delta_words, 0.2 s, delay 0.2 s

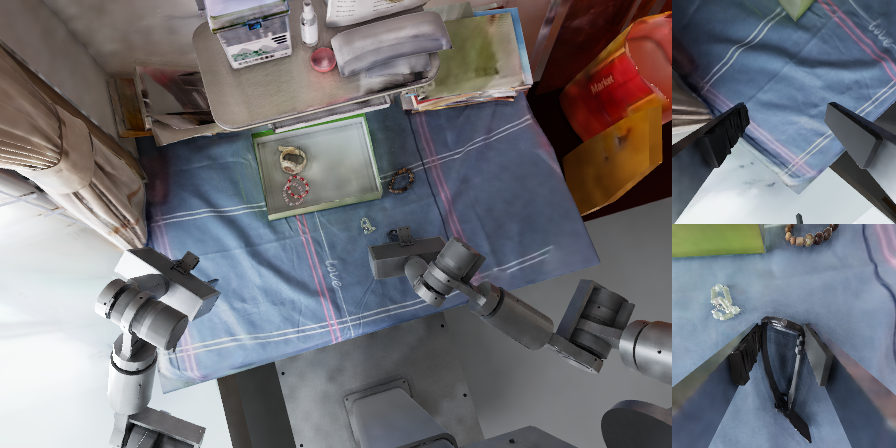R 152 1169 207, -7 86 50, 99 0 14, 37. L -277 1026 106, 14 97 22, 85 0 -53, 70. Camera 1198, 0 98 20, 100 0 0

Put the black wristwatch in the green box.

R right 1 up 19 near 1 tipaway 0 close 37 L right 0 tipaway 0 close 1
